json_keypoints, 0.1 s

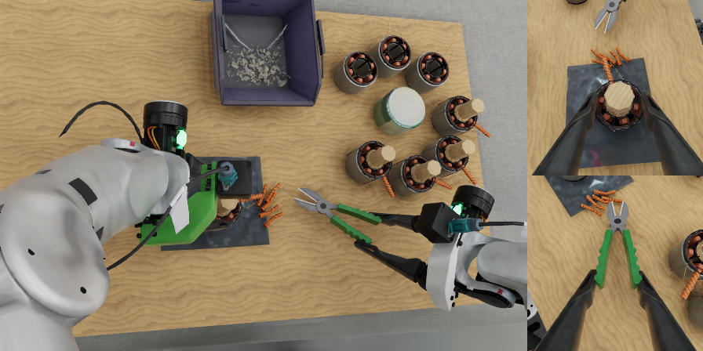R 222 -151 65, 41 62 -67, 83 -55 0, 34. L 259 19 71, -9 -78 -61, -99 11 0, 39. Camera 161 202 712, 18 -33 -93, -10 -94 32
{"right": {"points": [172.5, -224.9, 145.9, 199.4, -135.9, 65.3, 244.5, -165.9, 65.5]}, "left": {"points": [268.9, 112.7, 144.5, 229.3, 21.9, 70.7, 287.9, 15.4, 70.7]}}

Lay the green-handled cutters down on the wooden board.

{"right": {"points": [151.1, -225.6, 127.1, 192.0, -136.4, 53.5, 231.4, -169.0, 53.7]}, "left": {"points": [269.4, 113.9, 144.4, 228.2, 23.0, 71.1, 289.0, 16.3, 70.8]}}
